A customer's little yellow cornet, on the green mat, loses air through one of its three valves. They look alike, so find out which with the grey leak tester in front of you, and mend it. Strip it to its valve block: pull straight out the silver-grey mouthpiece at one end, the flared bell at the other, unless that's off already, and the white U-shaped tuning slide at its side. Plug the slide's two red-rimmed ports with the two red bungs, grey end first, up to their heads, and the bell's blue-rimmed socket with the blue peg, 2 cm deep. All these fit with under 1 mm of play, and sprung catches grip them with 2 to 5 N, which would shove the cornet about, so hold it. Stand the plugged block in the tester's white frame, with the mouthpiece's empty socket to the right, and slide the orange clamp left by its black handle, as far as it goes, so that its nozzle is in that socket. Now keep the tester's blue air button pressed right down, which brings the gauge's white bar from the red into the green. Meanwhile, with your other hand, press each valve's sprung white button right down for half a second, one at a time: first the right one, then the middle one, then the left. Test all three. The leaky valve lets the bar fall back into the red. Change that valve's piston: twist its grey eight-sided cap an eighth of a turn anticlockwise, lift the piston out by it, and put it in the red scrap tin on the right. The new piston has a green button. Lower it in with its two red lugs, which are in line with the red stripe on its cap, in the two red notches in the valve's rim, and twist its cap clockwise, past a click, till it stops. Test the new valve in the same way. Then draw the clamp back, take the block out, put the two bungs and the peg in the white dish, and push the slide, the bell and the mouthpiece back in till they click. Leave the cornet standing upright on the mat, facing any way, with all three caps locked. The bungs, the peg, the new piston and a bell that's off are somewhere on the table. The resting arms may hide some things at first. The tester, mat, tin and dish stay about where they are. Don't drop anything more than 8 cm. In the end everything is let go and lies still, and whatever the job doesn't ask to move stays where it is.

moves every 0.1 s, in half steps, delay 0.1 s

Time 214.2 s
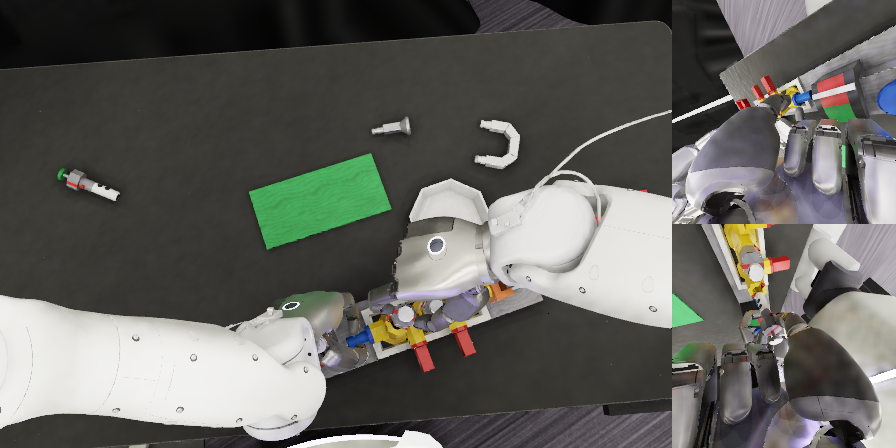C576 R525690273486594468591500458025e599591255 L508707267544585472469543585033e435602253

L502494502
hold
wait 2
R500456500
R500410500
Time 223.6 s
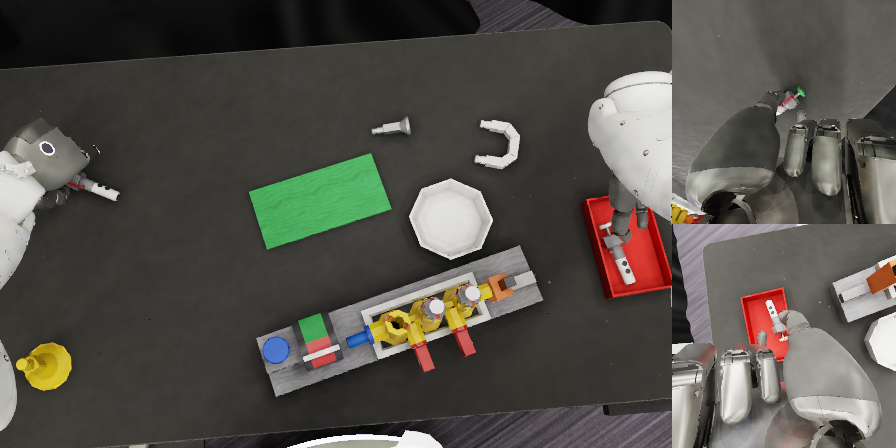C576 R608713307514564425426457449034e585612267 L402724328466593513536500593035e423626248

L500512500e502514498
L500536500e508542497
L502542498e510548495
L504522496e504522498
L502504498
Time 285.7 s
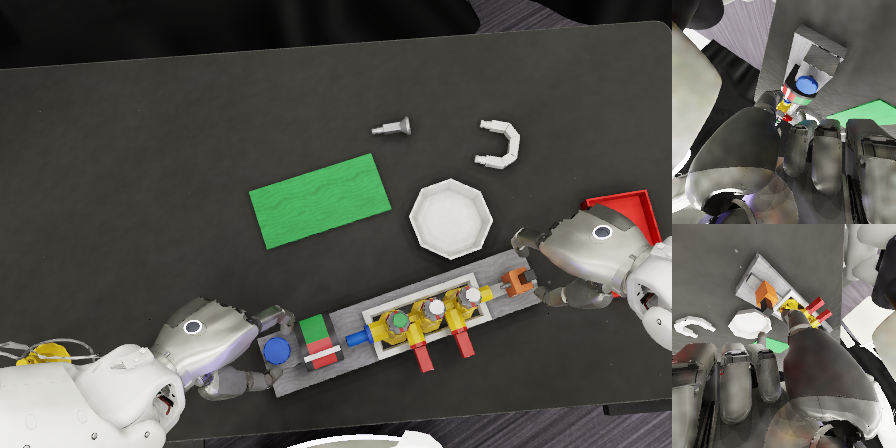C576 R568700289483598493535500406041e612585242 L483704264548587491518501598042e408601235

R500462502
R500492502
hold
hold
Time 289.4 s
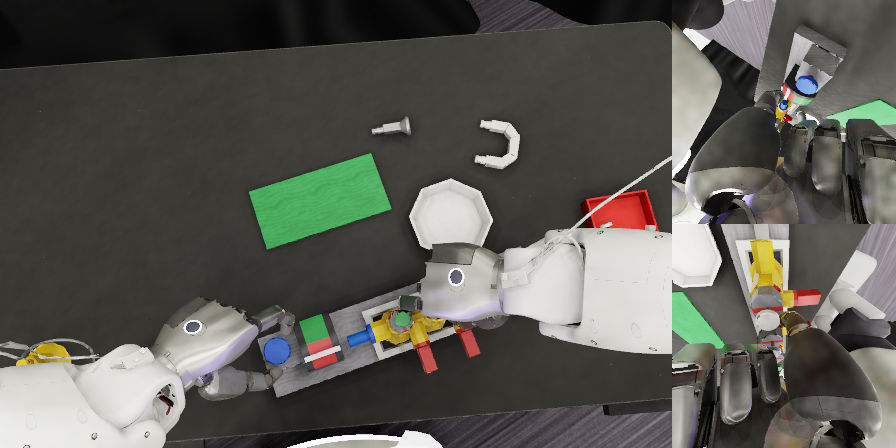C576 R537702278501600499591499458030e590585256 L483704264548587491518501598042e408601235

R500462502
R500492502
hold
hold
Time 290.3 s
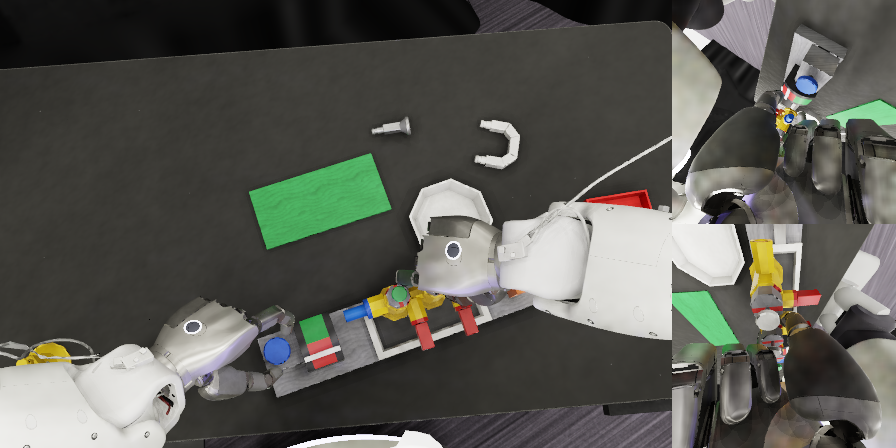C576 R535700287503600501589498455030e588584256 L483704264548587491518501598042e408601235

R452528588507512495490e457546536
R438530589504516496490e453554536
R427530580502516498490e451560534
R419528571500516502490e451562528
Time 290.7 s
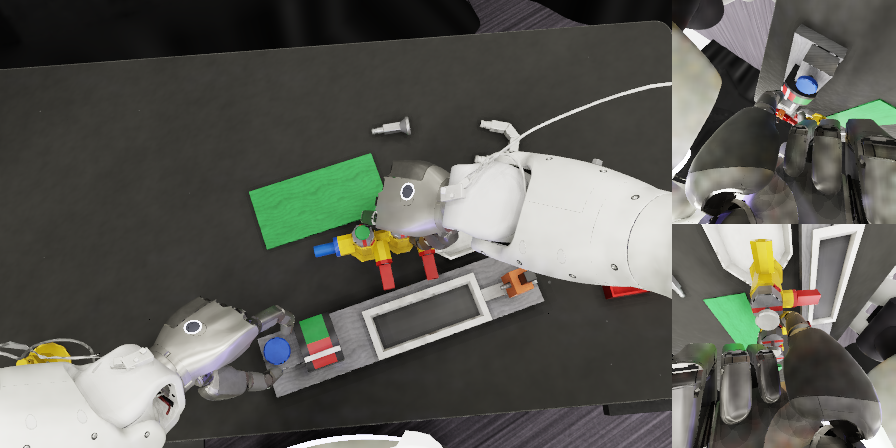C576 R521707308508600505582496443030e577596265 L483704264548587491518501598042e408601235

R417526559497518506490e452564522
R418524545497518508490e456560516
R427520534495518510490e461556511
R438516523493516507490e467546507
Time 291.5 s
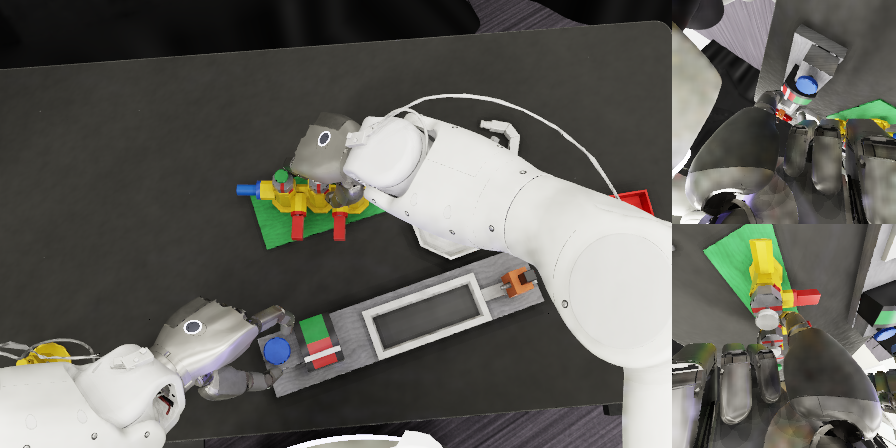C576 R497714322500600499570499428030e564615270 L483704264548587491518501598042e408601235

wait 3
R500502500
R500506500
R500508500
R500508500
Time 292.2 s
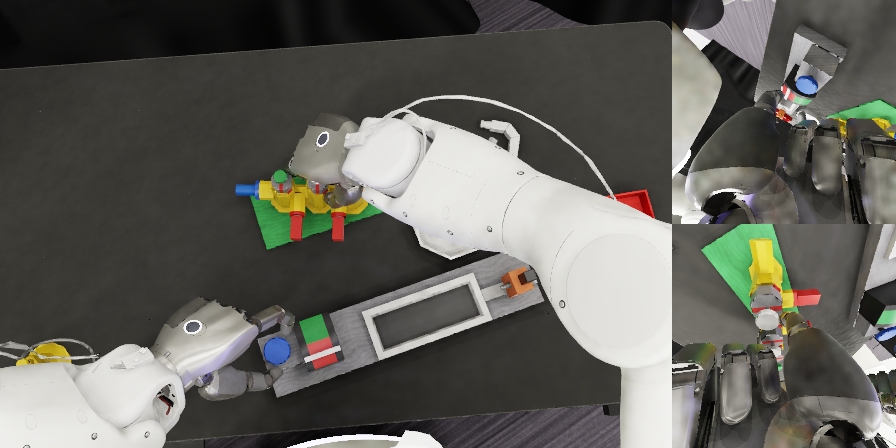C576 R497715322500600499570499428030e564616270 L483704264548587491518501598042e408601235

R500508500
R500508500e510516501
R500508500e512518501
R502506502
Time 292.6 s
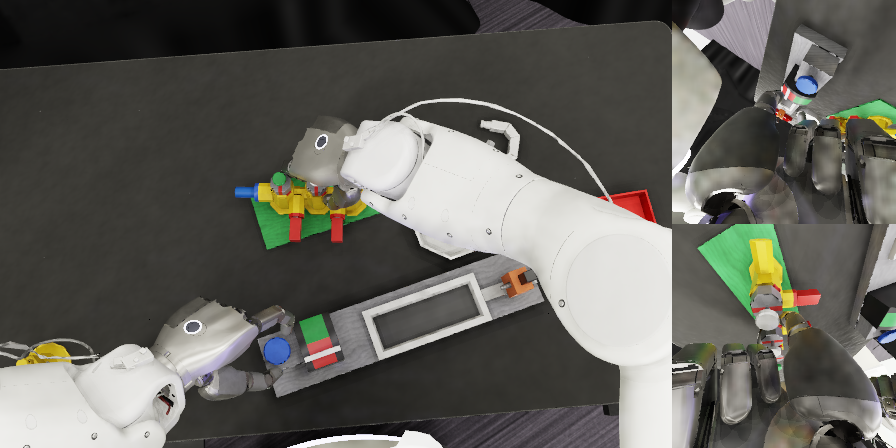C576 R497716322500600499570500428030e564617270 L483704264548587491518501598042e408601235

hold
hold
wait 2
L497506510502500502500e504502504
L485518533501498506500e507506509
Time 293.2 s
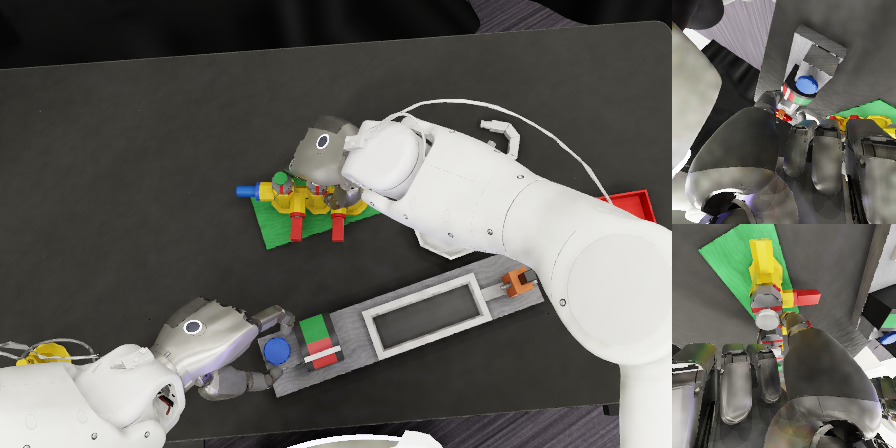C576 R497717322500600499570500428030e565618270 L482705265547588491518500598042e408601236

L475530560501498512500e513510515
L467536583503498516500e518514522
L461536603502496518500e524518526
L460532617503492516500e528522529
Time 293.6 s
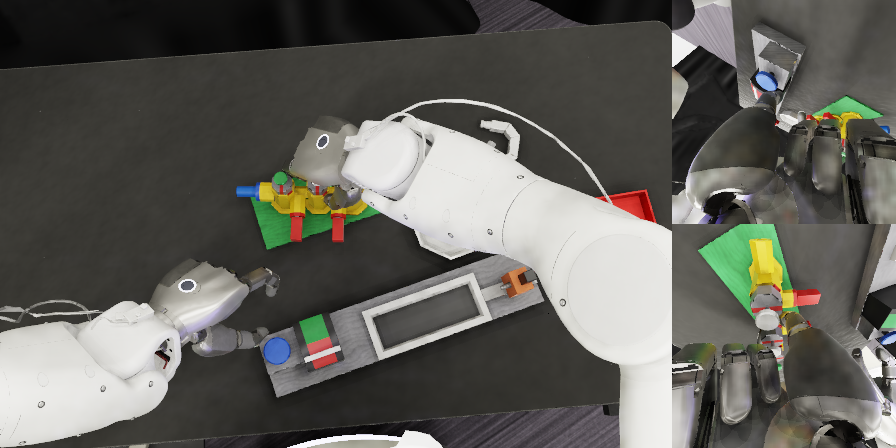C576 R497717322500600499570500428030e565618270 L475712283536593494515501599042e412604240

L465522621501490512500e530524529
L472512618501490510500e530526527
L478504611501490506500e530526523
L485496597500490504500e528526521
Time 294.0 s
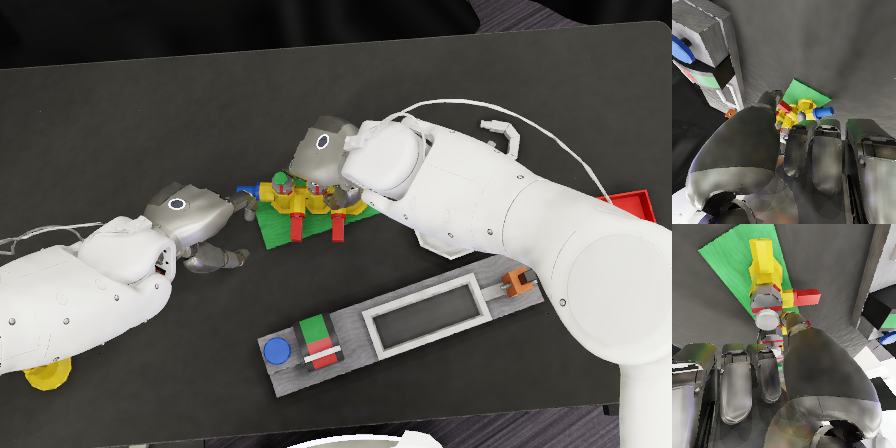C576 R497717322500600499570500428030e565618270 L467715310529596498507500600042e418610245

L491492580500490502500e523522516
L495492558500492498500e519518512
L499496532e511510507
L501498510e504504502
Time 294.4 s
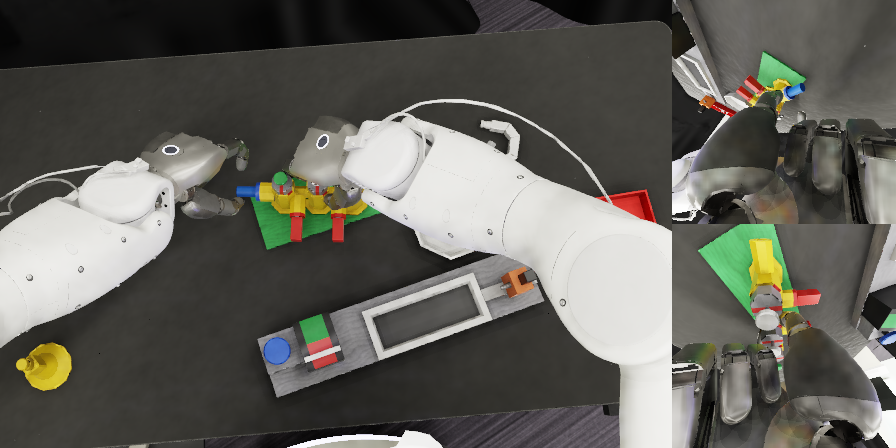C576 R497717322500600499570500428030e565618270 L465713323529596500501500600042e422613248

hold
hold
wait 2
L500500500500500500484
L500500500500500500484
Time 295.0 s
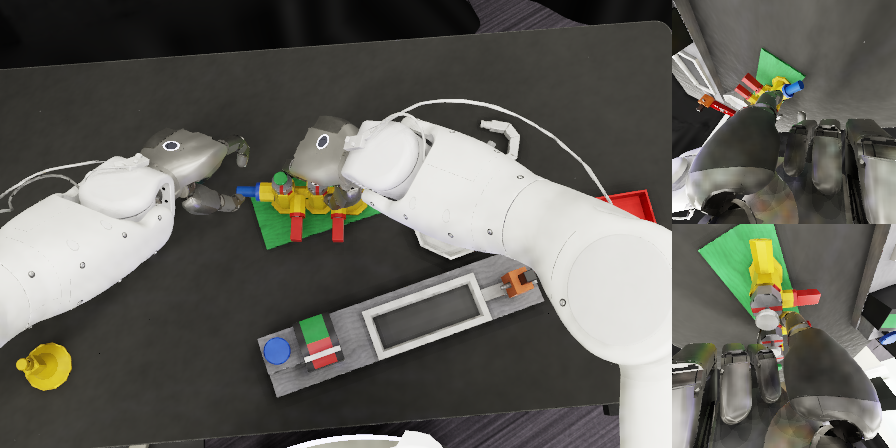C576 R497717322500600499570500428030e565618270 L465713323529596500501500600035e422614248

L500500500500500500495
hold
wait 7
L506522499e506518505
L517566493e519552510
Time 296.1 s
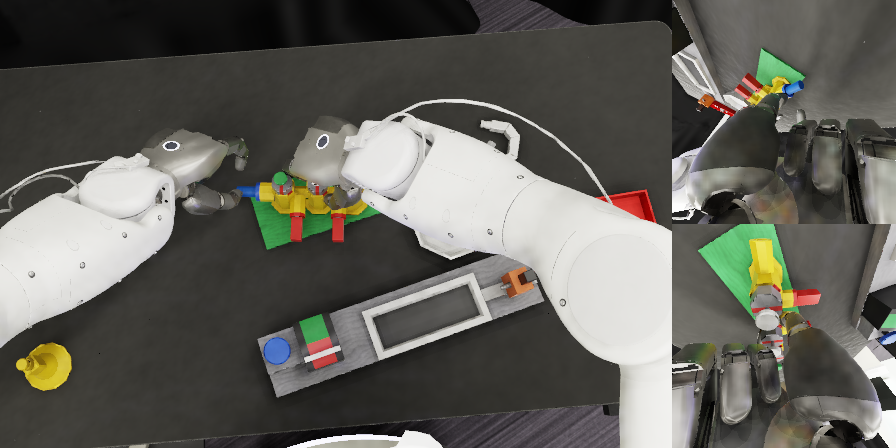C576 R497717322500600499570500428030e565618270 L466714323529596500501500600028e423615248

L519574490e521558508
L511536491e510528503
L502506498
hold
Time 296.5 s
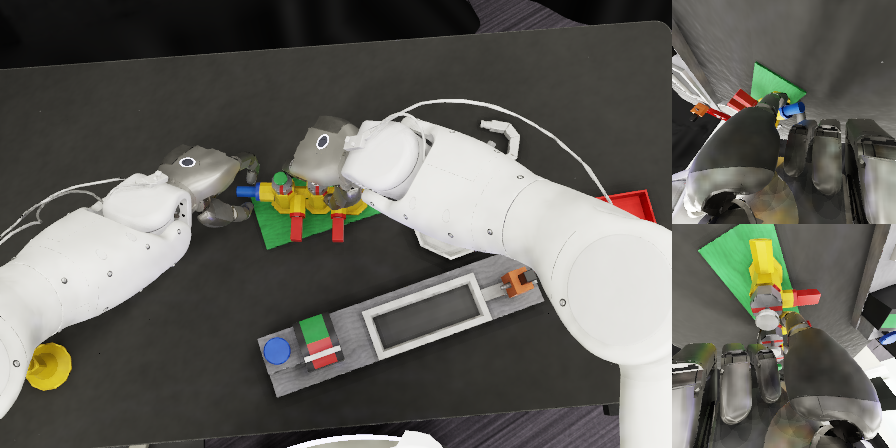C576 R497717322500600499570500428030e565618270 L468724322529596499501500600028e425622249

hold
hold
L500500502500500500473
L500500502500500500473
L502500498500500500492
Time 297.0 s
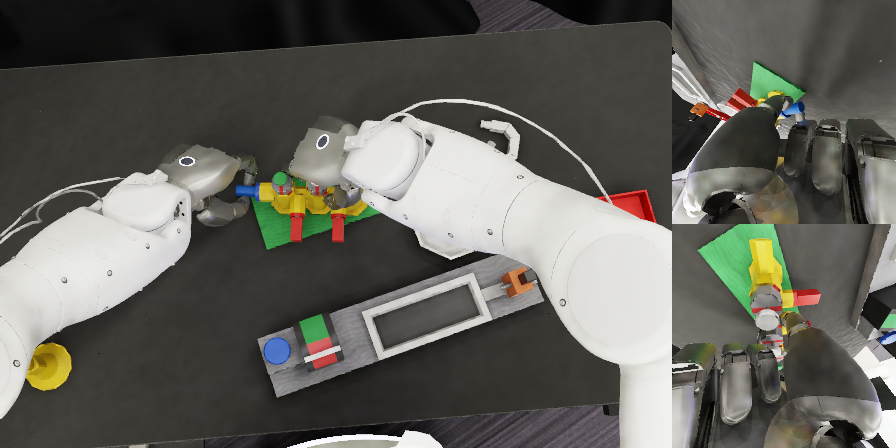C576 R497717322500600499570500428030e565618270 L468724322529596500501500600011e425622249

L502500498500500500492
L500500500500500500492
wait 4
L494500499
L488500501
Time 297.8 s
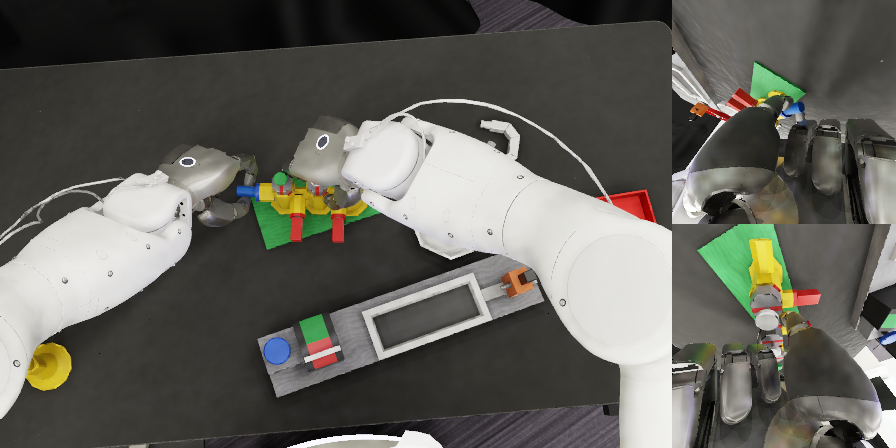C576 R497717322500600499570500428030e565618270 L468724322529596500501500600011e425622249

L484500501
L486500501
L488502499
L488502499
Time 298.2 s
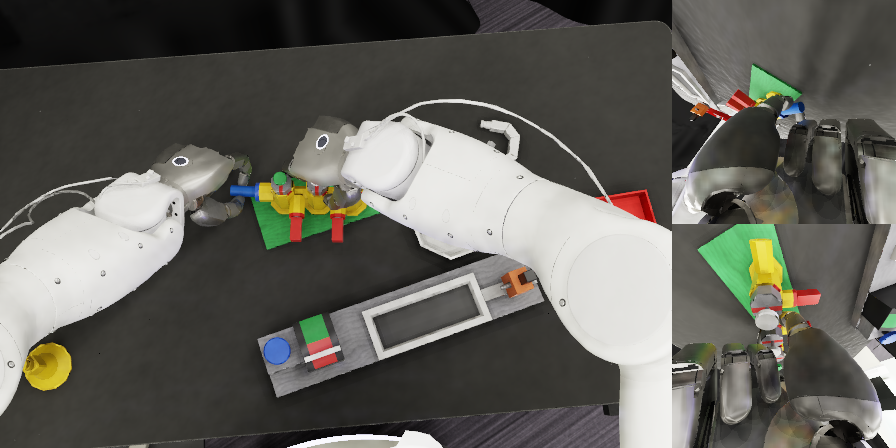C576 R497717322500600499570500428030e565618270 L465724322529596500501500600011e424622249

L490500501
L490500499
L490502499
L490502501
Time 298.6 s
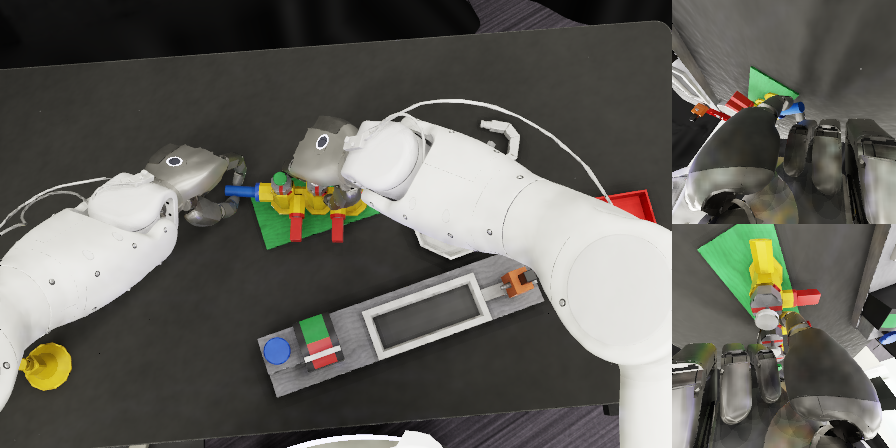C576 R497717322500600499570500428030e565618270 L464724322529596500501500600011e424622248

L494500499
L494500499
L492500501
L490500501
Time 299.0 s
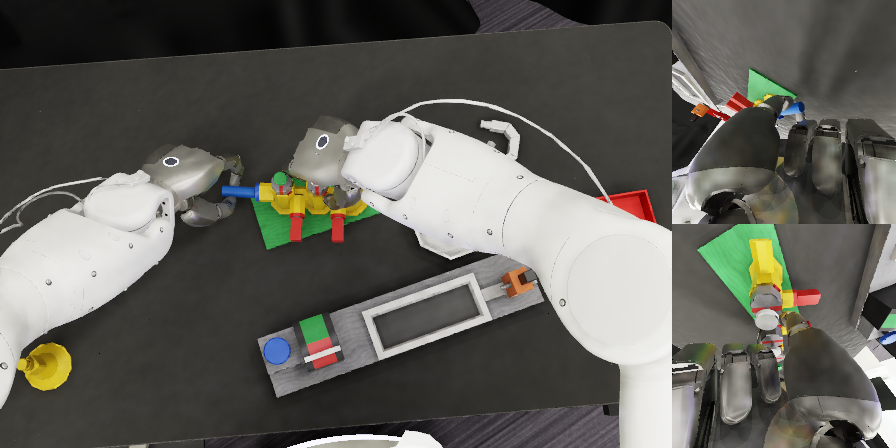C576 R497717322500600499570500428030e565618270 L462724322529596500501500600011e423622248

L490502501
L490502499
L490500499
L492500501
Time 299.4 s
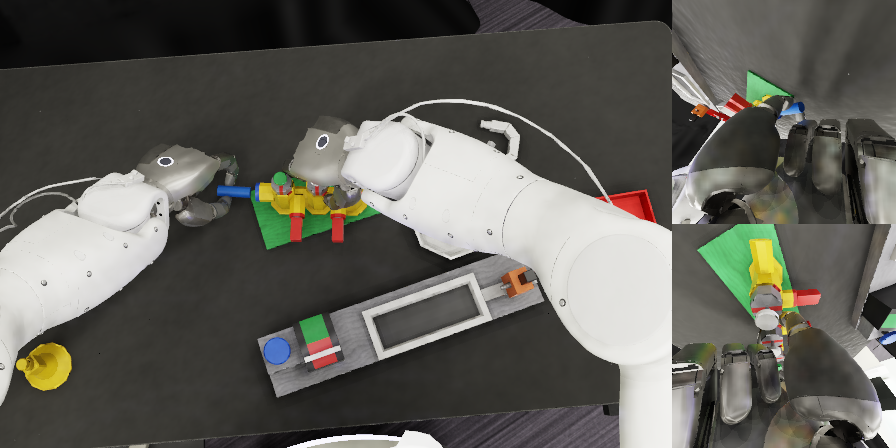C576 R497717322500600499570500428030e565618270 L461724322529596500501500600011e422623248

L496500502
hold
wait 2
R500470500
R500440500
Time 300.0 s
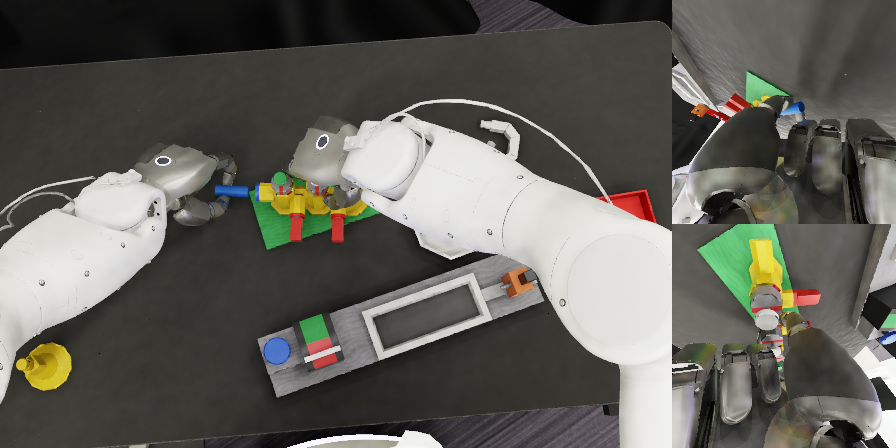C576 R497714321500600499570499429030e565617270 L460724322529596500501500600011e422623248

R500460502
R500492500
hold
hold
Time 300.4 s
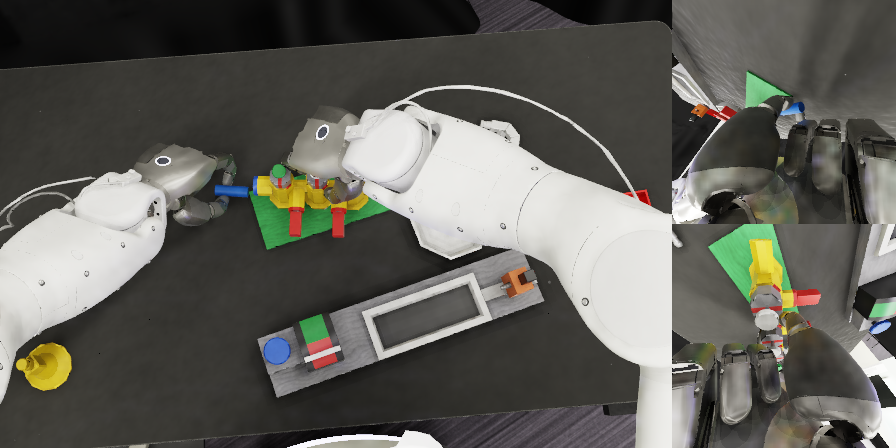C576 R497709322500600499570500428030e568612269 L460724322529596500501500600011e422623248

hold
R535498515500506500490e516494499
R628490549500520496490e557474493
R730476574503538494490e600454481
R787468565502552496490e624446465
R787470529500556502490e625452451
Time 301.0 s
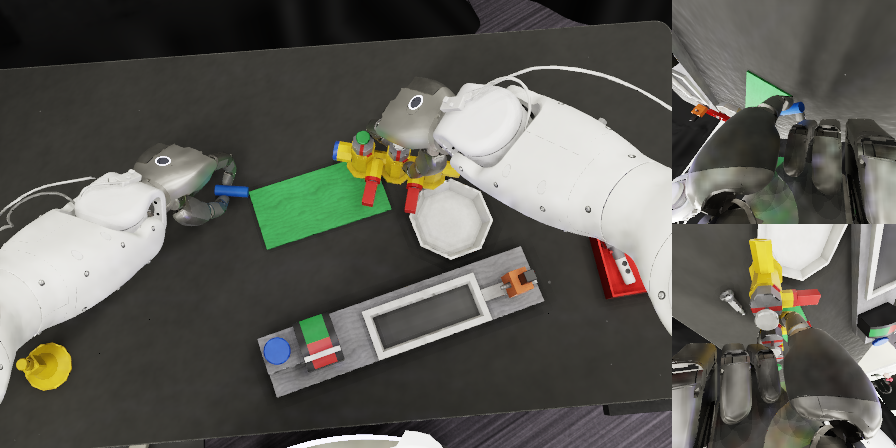C576 R542705334503600500548498412030e584605265 L460724322529596500501500600011e422623248

R733478496499548506490e605466447
R640488486499530506490e563482463
R547496492500510504490e523494486
R504498498
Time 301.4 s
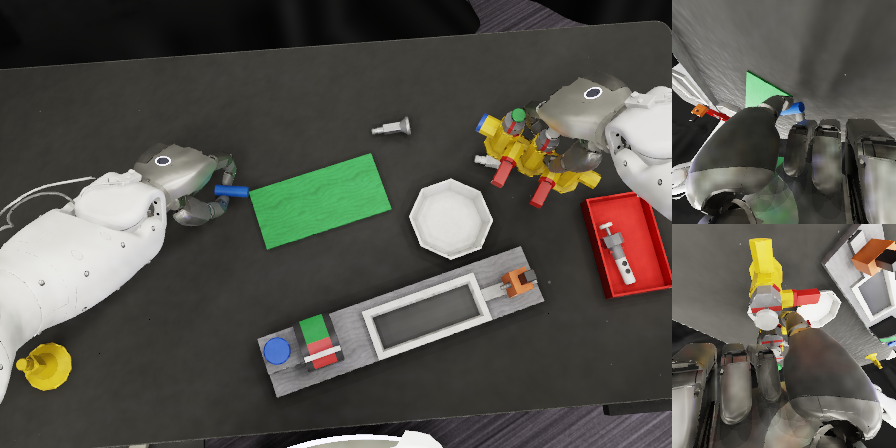C576 R575702333499600499526499403030e600600258 L460724322529596500501500600011e422622248

hold
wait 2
L500470500
L500440500
L498460504
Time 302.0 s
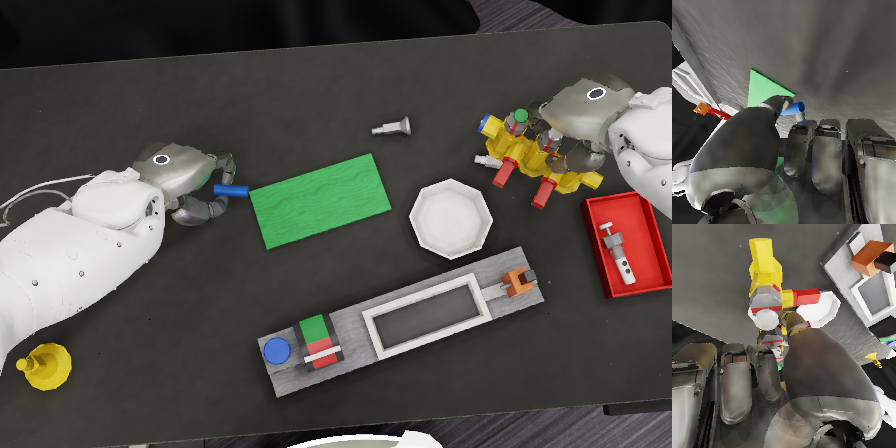C576 R575702333499600499526499403030e601600258 L460718322529596499501500600011e421619247

L498492502
hold
hold
L522504502500504500492e510506505
L584516503500510504492e534522519
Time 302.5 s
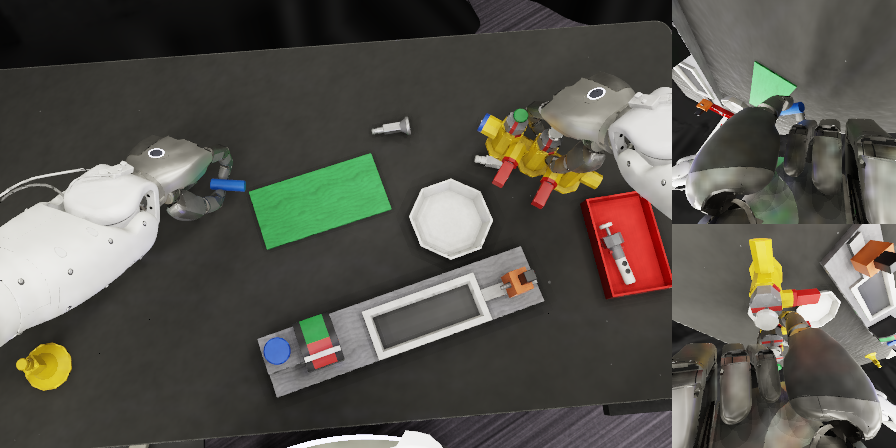C576 R575702333499600499526499403030e601599258 L462717322529596499502500600011e423619248

L658528502499514506492e565544532
L716530489500518504492e591562534
L748524468500518500492e608570528
L749512450500512496492e613572514
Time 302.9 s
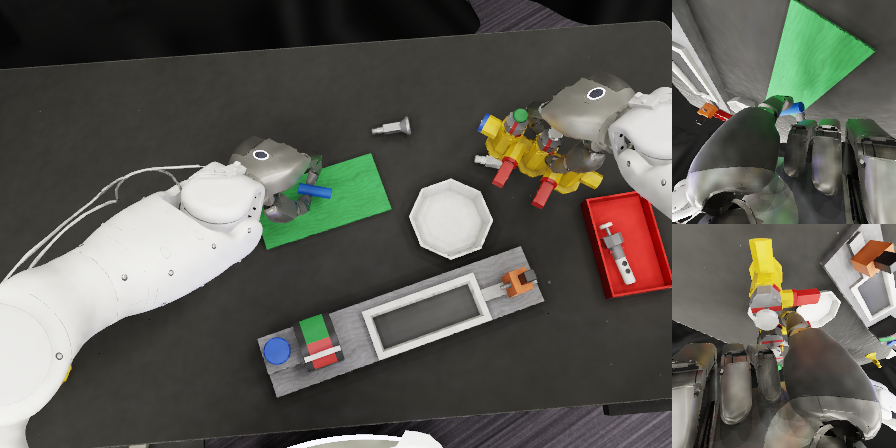C576 R575702333499600499526499403030e601599258 L498722321525597497512500599011e436627253

L724498441498508496492e604566501
L673488445498506496492e585550493
L604490463e551528492
L537496485e520510498
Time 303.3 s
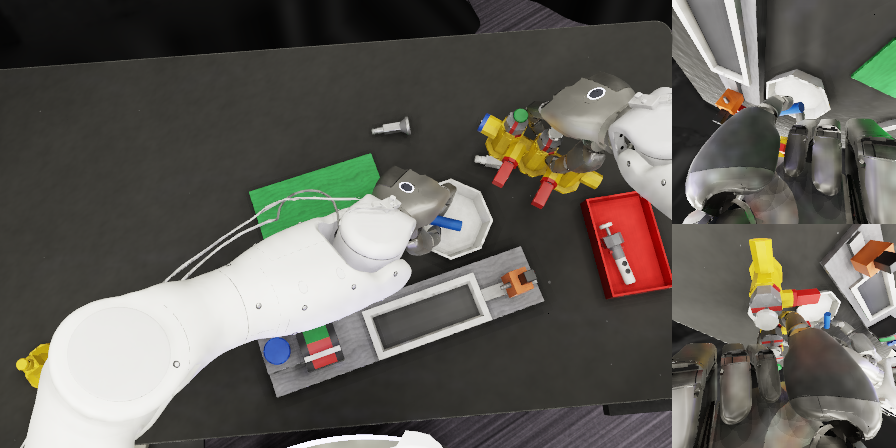C576 R575702333499600499526499403030e601599258 L540722311527596495518500598011e455640254

L506498497
hold
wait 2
L500514502e504510496
L500538502e515526489
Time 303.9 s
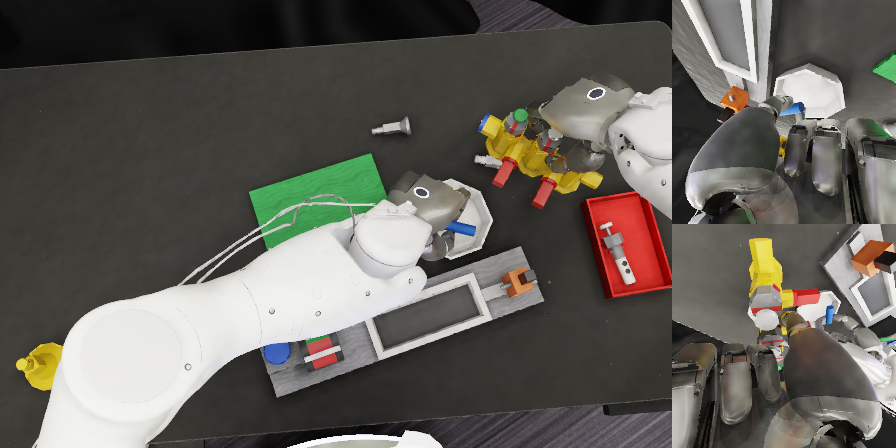C576 R575702333499600499526499403030e601599258 L543722310527596495518500598011e458641253

L502542496e517528487
L504520496e508514495
L502504498
hold
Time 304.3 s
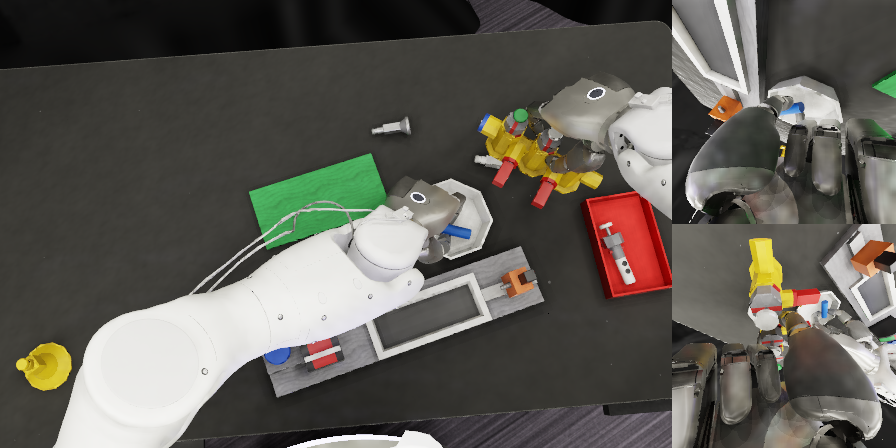C576 R575702333499600499526499403030e601599258 L543728310528596495518500598011e460645251

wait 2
L502500500500500498514
L502500500500500498513
L500498500500500500508
hold
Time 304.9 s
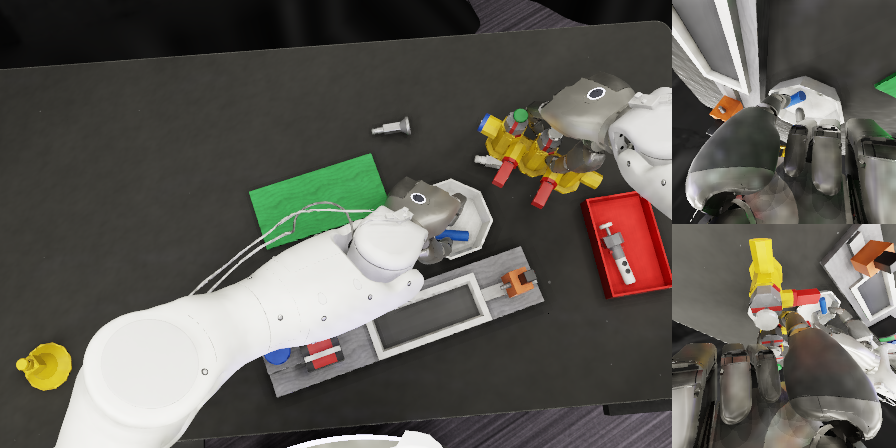C576 R575702333499600499526499403030e601599258 L543728309528596495518500598018e460645251

hold
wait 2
L500478500
L500456500
L498448502500498500509
